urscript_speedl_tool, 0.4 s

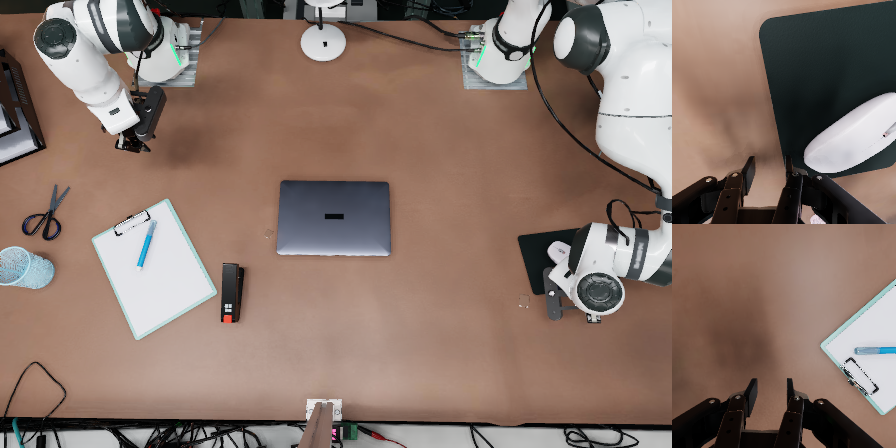R -472 885 510, 0 100 0, -20 0 -98, 37. L 644 1023 150, 48 87 11, -1 -12 99, 37. Camera 1039, 0 95 31, 100 0 0

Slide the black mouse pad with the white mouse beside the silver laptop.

speedl(in_tool([0.000, 0.000, 0.000, 0.00, 0.00, 0.00]), a=5) # right
rq_move(147) # right
speedl(in_tool([-0.002, 0.029, -0.004, -0.01, -0.08, -0.01]), a=5) # left
rq_move(147) # left
